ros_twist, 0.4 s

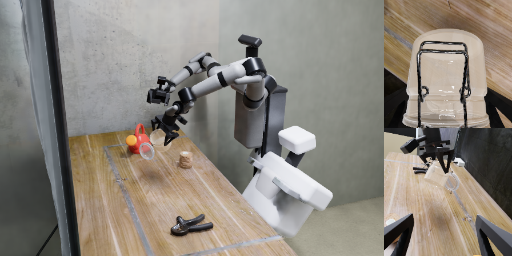R 422 -155 284, 33 93 -14, 93 -30 21, 67. L 498 136 212, 30 -32 -90, -36 83 -42, 79. Camera 942 1686 845, -34 -88 -34, -93 36 0

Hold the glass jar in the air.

right_twist: {linear: {x: -0.022, y: 0.088, z: 0.042}, angular: {x: 0.61, y: -0.15, z: 0.34}}
right_gripper: {position: 0.080}
left_twist: {linear: {x: -0.046, y: -0.067, z: 0.066}, angular: {x: -0.47, y: 0.48, z: 0.27}}
left_gripper: {position: 0.039}
